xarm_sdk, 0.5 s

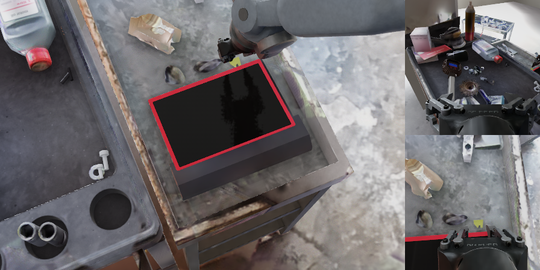R 564 -132 -141, 25 4 -97, 15 -99 0, 35. L 291 455 174, 73 -33 -59, -38 -92 5, 102. Camera 79 25 865, 31 -6 -95, -18 -98 0
right.set_servo_cartesian([564.0, -131.5, -141.2, -179.9, -14.7, 8.4])
right.set_gripper_position(294)
left.set_servo_cartesian([291.5, 455.4, 174.2, 175.4, -53.4, -18.6])
left.set_gripper_position(850)

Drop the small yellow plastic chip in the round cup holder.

right.set_servo_cartesian([561.6, -135.0, -142.5, -180.1, -14.7, 8.7])
right.set_gripper_position(282)
